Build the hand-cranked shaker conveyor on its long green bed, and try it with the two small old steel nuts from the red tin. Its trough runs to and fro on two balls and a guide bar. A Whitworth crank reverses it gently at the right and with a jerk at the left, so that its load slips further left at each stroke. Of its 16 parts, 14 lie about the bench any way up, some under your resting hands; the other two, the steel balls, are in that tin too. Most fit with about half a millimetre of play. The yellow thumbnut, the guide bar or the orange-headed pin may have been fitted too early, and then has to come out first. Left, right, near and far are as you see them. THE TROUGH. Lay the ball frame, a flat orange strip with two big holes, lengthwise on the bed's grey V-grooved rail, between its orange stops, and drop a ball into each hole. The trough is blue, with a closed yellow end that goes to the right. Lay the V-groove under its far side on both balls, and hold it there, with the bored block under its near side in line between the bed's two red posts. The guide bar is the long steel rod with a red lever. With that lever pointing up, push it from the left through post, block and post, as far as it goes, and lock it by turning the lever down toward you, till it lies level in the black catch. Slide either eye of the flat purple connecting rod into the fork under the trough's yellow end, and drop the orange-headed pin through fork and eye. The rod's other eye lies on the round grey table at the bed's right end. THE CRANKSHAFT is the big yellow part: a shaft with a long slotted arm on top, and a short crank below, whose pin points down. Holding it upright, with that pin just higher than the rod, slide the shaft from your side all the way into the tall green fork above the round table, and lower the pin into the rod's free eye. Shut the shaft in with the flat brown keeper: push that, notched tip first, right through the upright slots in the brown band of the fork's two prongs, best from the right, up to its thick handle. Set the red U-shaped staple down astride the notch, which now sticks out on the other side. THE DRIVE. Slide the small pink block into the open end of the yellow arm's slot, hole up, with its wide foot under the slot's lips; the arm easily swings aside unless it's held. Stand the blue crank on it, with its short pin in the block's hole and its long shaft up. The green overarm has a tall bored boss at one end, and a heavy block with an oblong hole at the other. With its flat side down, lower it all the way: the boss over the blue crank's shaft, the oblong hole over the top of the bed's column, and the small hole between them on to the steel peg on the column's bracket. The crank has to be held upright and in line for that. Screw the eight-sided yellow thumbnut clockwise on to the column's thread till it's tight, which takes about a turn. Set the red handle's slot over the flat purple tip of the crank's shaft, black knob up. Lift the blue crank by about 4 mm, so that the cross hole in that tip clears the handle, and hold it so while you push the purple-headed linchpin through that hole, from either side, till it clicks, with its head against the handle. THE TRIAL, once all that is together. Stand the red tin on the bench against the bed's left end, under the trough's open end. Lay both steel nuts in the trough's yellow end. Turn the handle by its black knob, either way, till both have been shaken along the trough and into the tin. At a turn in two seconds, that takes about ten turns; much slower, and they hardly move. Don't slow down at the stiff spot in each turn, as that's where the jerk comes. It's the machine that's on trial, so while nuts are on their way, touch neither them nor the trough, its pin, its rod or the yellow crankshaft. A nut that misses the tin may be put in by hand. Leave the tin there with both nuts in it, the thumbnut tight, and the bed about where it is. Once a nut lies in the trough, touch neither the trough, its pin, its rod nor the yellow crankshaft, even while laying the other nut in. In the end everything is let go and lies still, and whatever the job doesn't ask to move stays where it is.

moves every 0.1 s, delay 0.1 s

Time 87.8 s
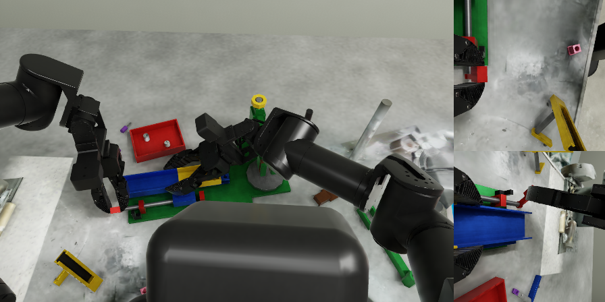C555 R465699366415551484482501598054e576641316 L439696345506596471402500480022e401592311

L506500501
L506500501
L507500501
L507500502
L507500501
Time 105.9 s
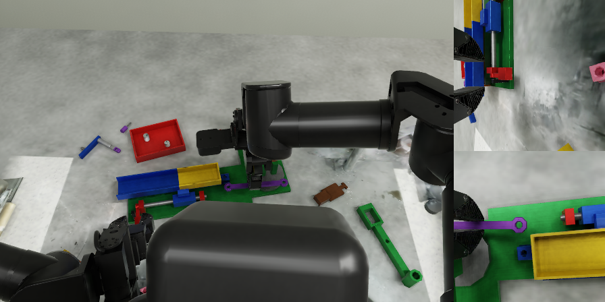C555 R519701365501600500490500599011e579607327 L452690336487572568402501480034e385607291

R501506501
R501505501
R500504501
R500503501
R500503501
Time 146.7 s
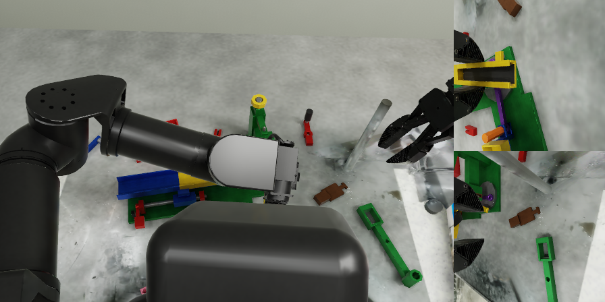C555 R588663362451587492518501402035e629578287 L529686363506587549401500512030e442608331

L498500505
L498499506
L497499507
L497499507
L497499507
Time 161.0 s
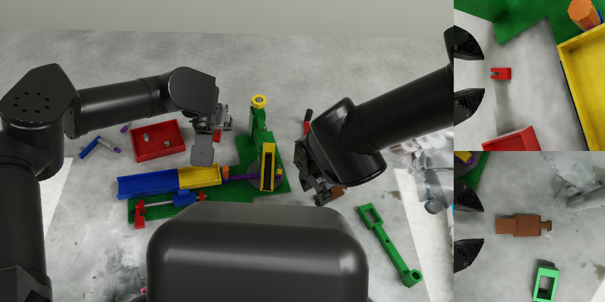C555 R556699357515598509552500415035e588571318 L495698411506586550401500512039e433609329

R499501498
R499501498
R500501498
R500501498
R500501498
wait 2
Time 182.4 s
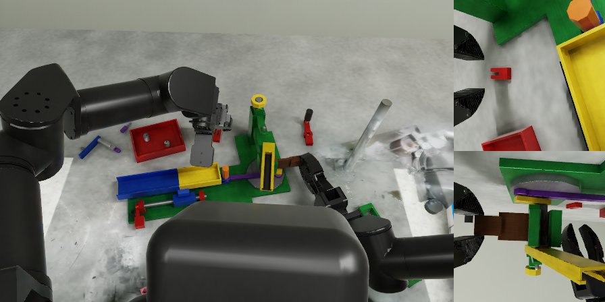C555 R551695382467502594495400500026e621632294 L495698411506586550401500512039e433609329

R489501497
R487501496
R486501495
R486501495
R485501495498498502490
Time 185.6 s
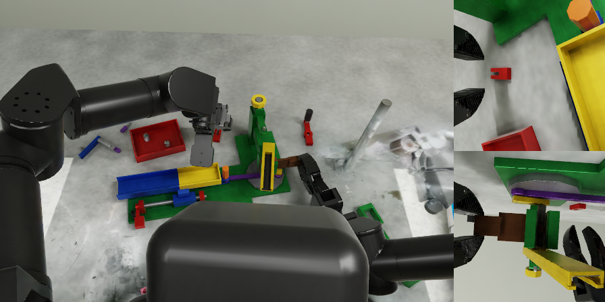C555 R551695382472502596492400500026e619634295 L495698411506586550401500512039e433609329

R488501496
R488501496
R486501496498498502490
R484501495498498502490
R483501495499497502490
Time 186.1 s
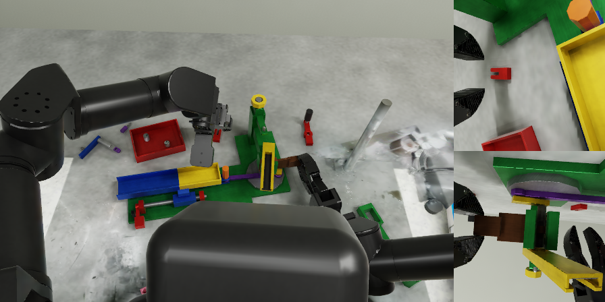C555 R550695382473503596492400500026e618634296 L495698411506586550401500512039e433609329

R482501495499497502490
R481501494499497503490
R480501494499497503490
R481500494499497503490
R490500497
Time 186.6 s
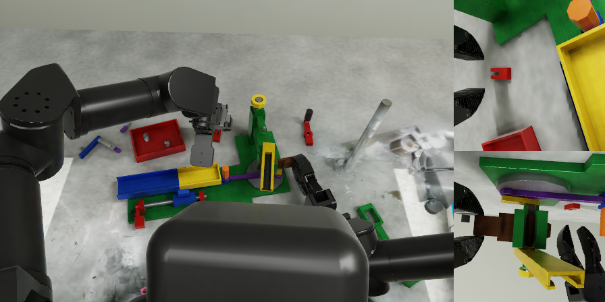C555 R546695381471503596493400501027e617635297 L495698411506586550401500512039e433609329

R495500498
R495500498
R495500498
R495500498
R494500498
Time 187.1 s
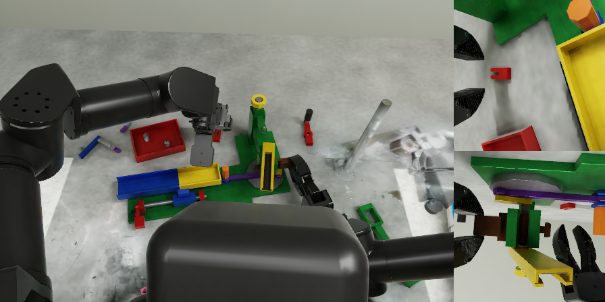C555 R545695381471503596493400501026e616636297 L495698411506586550401500512039e433609329

R494500498
R494500498
R493500498
R493500497
R493500497
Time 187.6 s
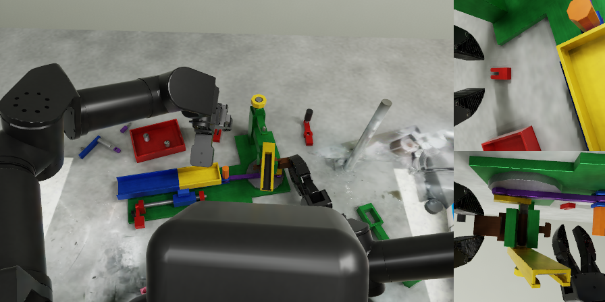C555 R544695381472502596493400500026e616636297 L495698411506586550401500512039e433609329

R493500497
R493500497
R493500497
R493500497
R493500497
R493500497
R493500497
R494500498
R495500498
R496500498
R497500498499500500490
R498500499
R499500499
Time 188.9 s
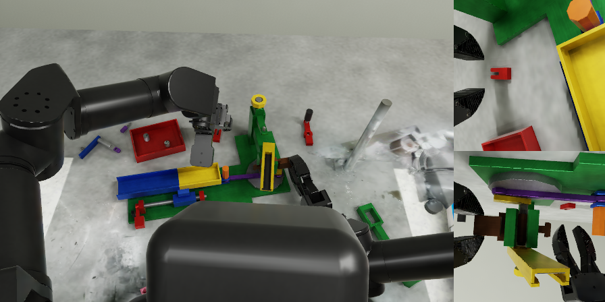C555 R544695381472503596493400501026e616636297 L495698411506586550401500512039e433609329

R500501500
R501500500
R502500500501501500490
R503500500
R503501501
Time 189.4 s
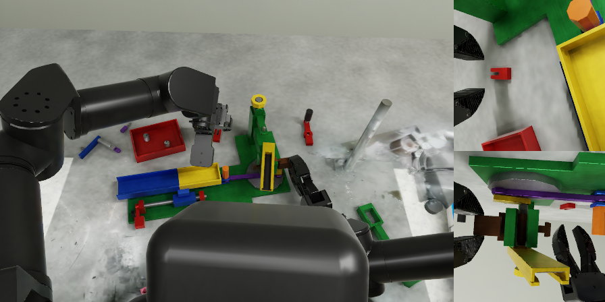C555 R544695381472503596493400501026e616636297 L495698411506586550401500512039e433609329

R504501501
R504500501
R503500501
R502500501
R502500501
R502500501
R502500500
R502500500
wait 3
R499500500
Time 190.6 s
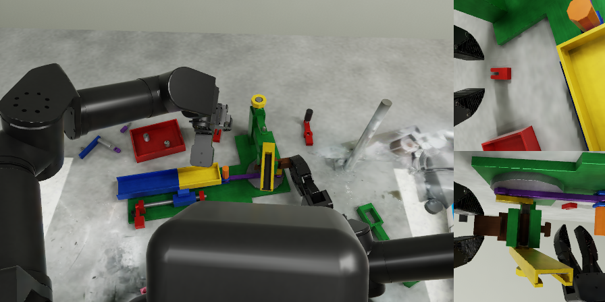C555 R545695381472502596493400501026e616636297 L495698411506586550401500512038e433609329

R498500500
R497500500
R496501499
R496501499
R495501499
R494501499
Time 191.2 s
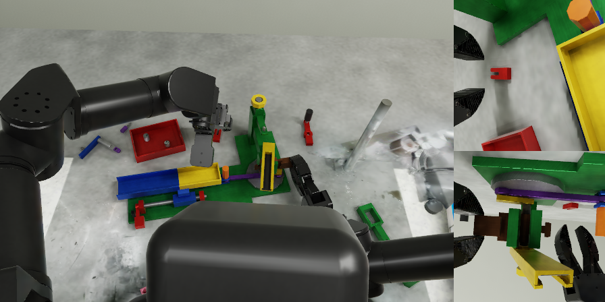C555 R545695381473502596492400500026e616637297 L495698411506586550401500512038e433609329

R493501498
R492501498
R492501498
R492501498
R492501498
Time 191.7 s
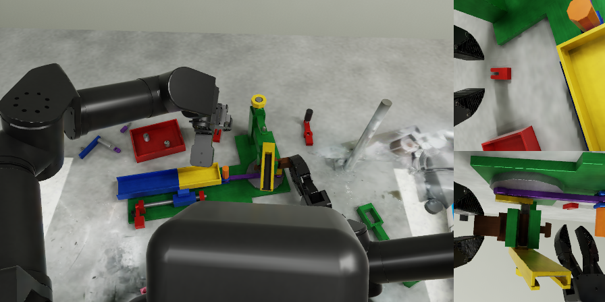C555 R545695381473502596492400500026e615637297 L495698411506586550401500512038e433609329

R491501497
R490501497
R490501497
R490501497
R490501497
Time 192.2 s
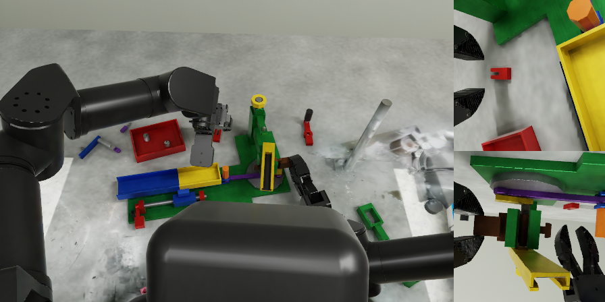C555 R545695381474502597491400499026e615637297 L495698411506586550401500512038e433609329

R490501497
R490501497
R490501497
R490501497
R490501497
R490501497
R488500496
R487500495499498502490
R486499495499498503490
R485499494499498503490
R487499495499498503490
R489498495499498503490
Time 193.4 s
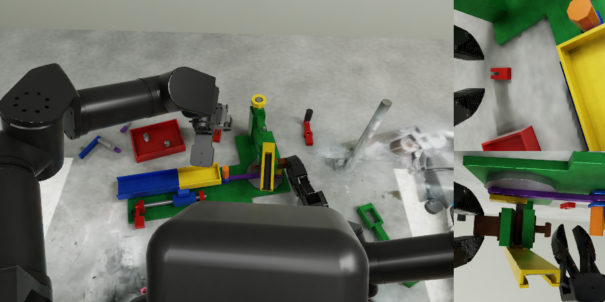C555 R543695380474502597492400500026e614638298 L495698411506586550401500512038e433609329

R489498495499498503490
R488497495500498503490
R488497495500498503490
R487497495500498502490
R486497494500498502490
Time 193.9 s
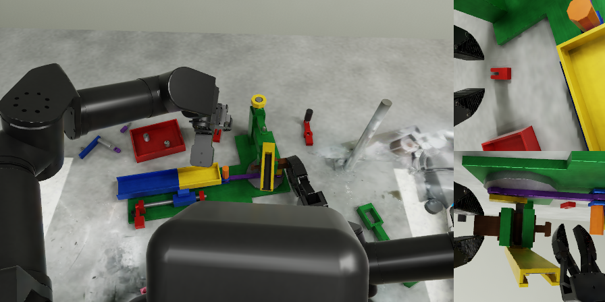C555 R543695380475502597493400500026e614638297 L495698411506586550401500512038e433609329

R485498494500497502490
R484498494499497503490
R484498494499497503490
R483498494500497503490
R482498494500497503490
R482498493499497503490
R481498493499497503490
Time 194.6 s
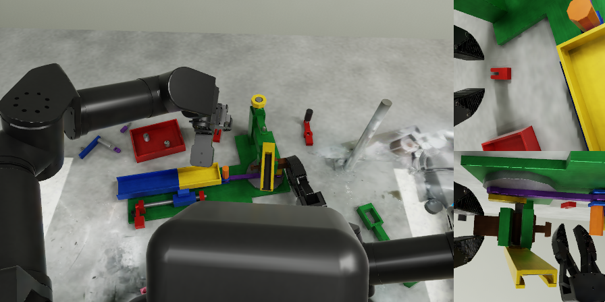C555 R543695380475502597493400500026e613639298 L495698411506586550401500512038e433609329

R481498493499497503490
R481498493499496503490
R482498493499496503490
R482498493499496503490
R481498493499496503490
R481498493499496503490
R482498493499496503490
R482498493499496503490
R482498493499496504490
R482498493499496504490
R487499495499498502490
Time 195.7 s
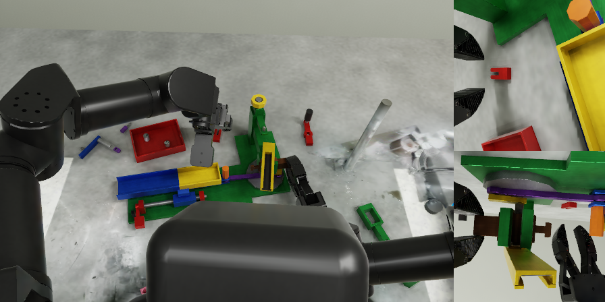C555 R543695380476502597492400500026e613639298 L495698411506586550401500512038e433609329

R493499497500499501490
R498500499500500500490
R499500500
R498500499500499500520
R498500499500499500520
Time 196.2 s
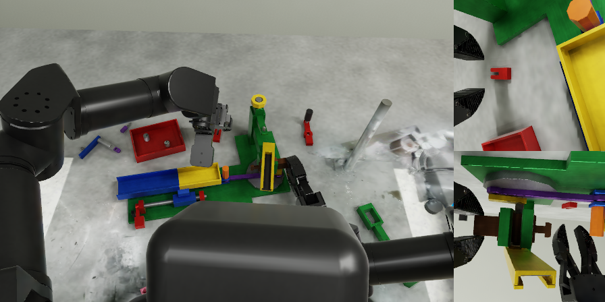C555 R543695380476502597492400500028e613639298 L495698411506586550401500512038e433609329

R497500500500499501517
R496498500500499501507
R496497500
R496498500
R497499500
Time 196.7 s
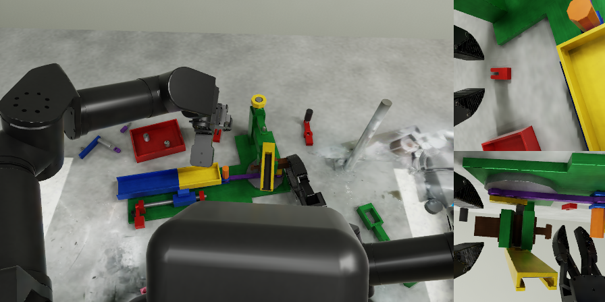C555 R543696380476502597492400500045e613639298 L495698411506586550401500512038e433609329

R497499500
R500499494
R502499488
R505501485
R504502487
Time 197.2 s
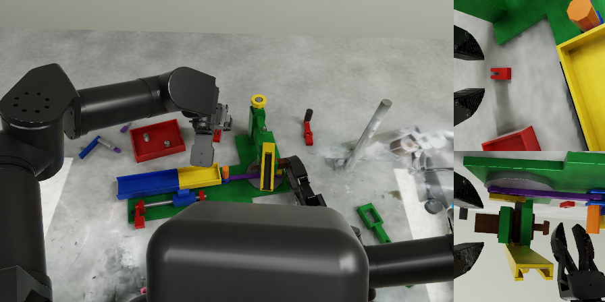C555 R543695377475501597492400499045e615638297 L495698411506586550401500512038e433609329

R504488487
R504474485
R502463491
R500460496
R500473500
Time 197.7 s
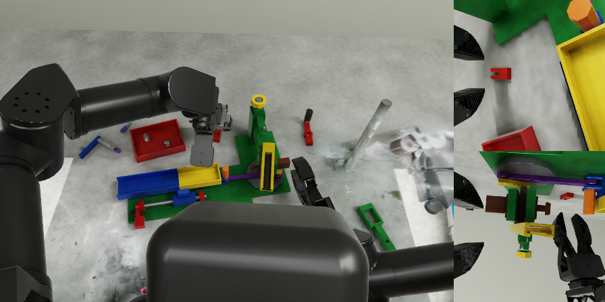C555 R545685372476502597492400500045e619635295 L495698411506586550401500512038e433609329

R500490500
hold
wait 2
L500511500
L500521500
L500528501499501500500
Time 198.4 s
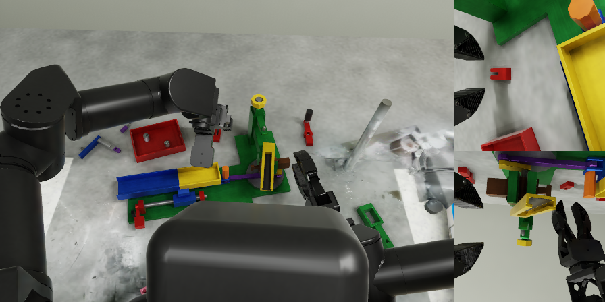C555 R545680372475502597492400500045e621632295 L495700412507586550401501512038e434610329

L500527504
L499521506
L500517505
L500509503500500501471
L499504501500500501470
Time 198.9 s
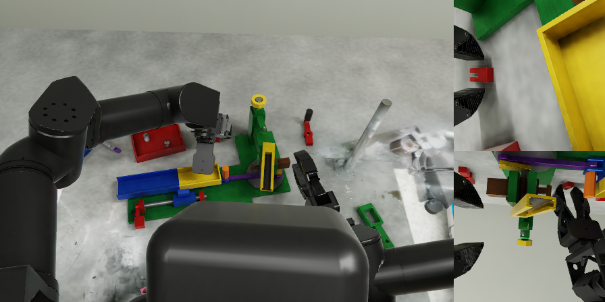C555 R545680372475502597492400500045e621632295 L495710414507587550401501513035e439615329

L499501500500500500478
L500501500500500500490
L500501500500500500490
L500501499500500500490
L500492499
L500482499
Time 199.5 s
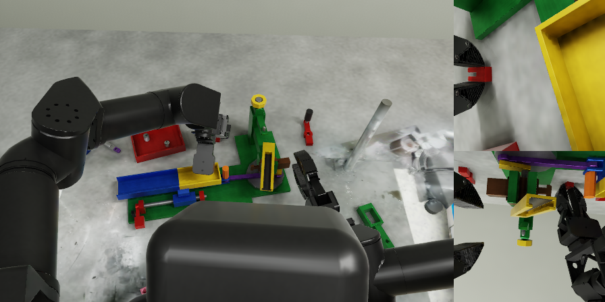C555 R545680372475502597492400500045e621632295 L495710414507587550401501513020e439615329

L500466502
L501455504
L501449504
L501448503
L501447503
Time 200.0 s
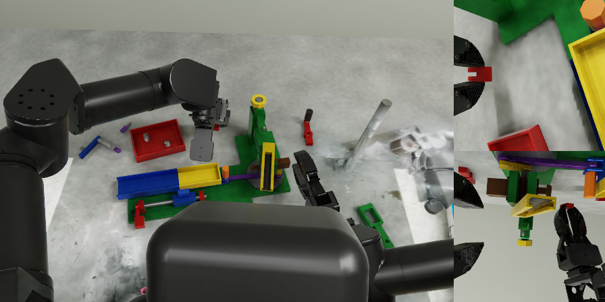C555 R545680372475502597492400500045e621632295 L495691413507587549401500513020e435605329

L502447502
L502447502
L501447503
L500447503
L500447503
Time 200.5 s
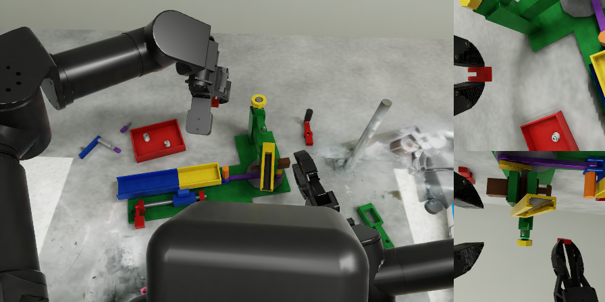C555 R545680372475502597492400500045e621632295 L495670413507587549401500513020e432595329

L499450503
L500453503
L501471503
L502487503
L500498500
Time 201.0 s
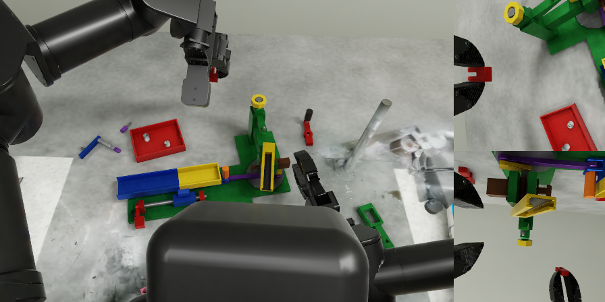C555 R545680372475502597492400500045e621632295 L495651414507587550401501513020e433586327

hold
hold
L500498501
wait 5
R505502502498501500500e502498499
R518506508494503501500e510490494
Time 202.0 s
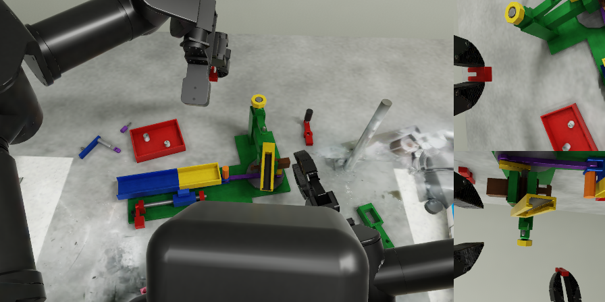C555 R545680372476503597492400501045e622631294 L495651414507587550401501513020e433586327

R534508515489505503500e520480486
R549506519485507504500e528471477
R558501518483508507500e532465468
R559494514482508510500e531463459
R556485508483507512500e528464451
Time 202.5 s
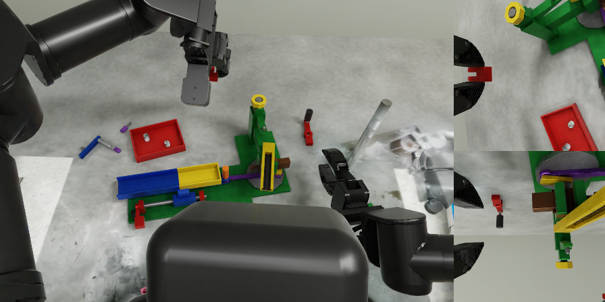C555 R566686377484528595503404529045e632619283 L495651414507587550401501513020e433586327

R547474501486506514500e523468446
R536467496489504515500e517474444
R525462492492501515500e510480446
R518464490495499513500e506486452
R512469491497499509500e502492462
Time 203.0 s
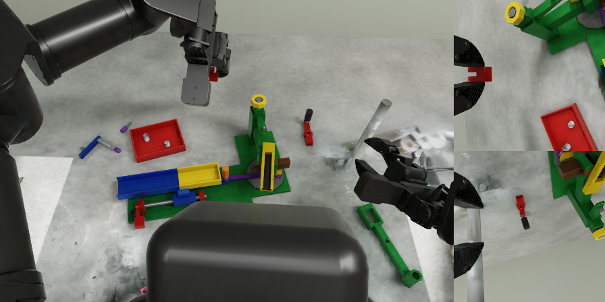C555 R584675374479545586528418550045e641606258 L495651414507587550401501513020e433586327

R506479495499500506500e500497477
R501489499e500499491
R500498500
hold
hold
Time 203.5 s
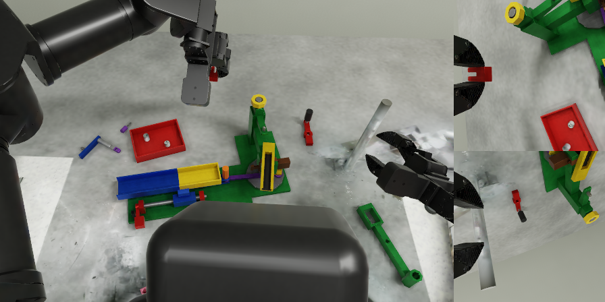C555 R586668372475545586534421551045e641604248 L495651414507587550401501513020e433586327

hold
R501499498500499501500e500500496
R502496493499498505500e499499486
R507491488498497510500e498499475
R510486485499497512500e497500470
R512485486500498511500e496500471
R509489490500499507500e497501481
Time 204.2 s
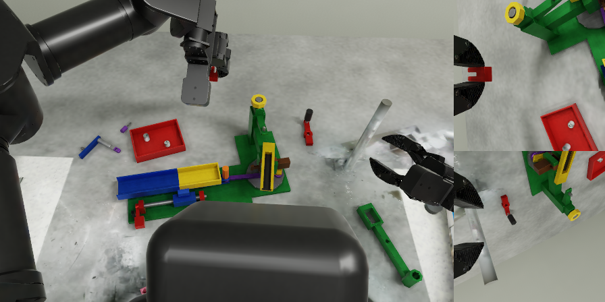C555 R586664366463542583542428555045e640604239 L495651414507587550401501513020e433586327

R506495497e498500492
R502498500
hold
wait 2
L502501498499500499490e500501500
L508505494497499496490e498503500
